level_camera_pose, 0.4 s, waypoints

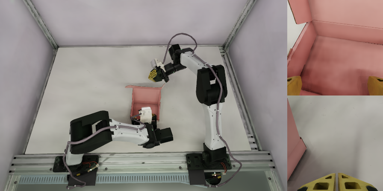R 35 747 527, -88 45 -19, -21 1 98, 0. L -6 803 328, -16 51 85, 99 6 15, 67. Camera 852, 0 87 49, 100 0 0
R509687382412545481479501598000 L499701332484551585599506515067

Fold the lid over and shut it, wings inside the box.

R509687382412544482481502598000 L502705335487530595599499514070
